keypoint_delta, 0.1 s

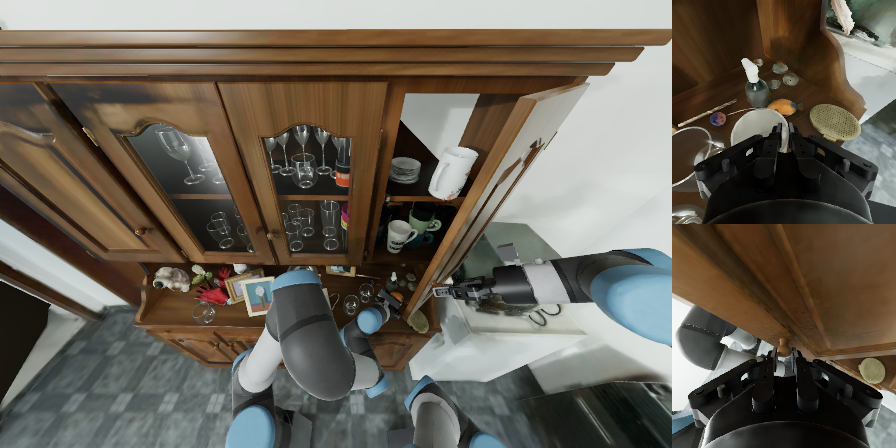R 265 427 239, -70 66 27, 68 50 54, 20. L 263 873 417, 52 67 52, 71 0 -70, 9. Camera 960, 0 66 75, 100 0 0

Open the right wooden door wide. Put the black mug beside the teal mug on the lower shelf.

R524497488509510493480490474 L495454484497501503511501491
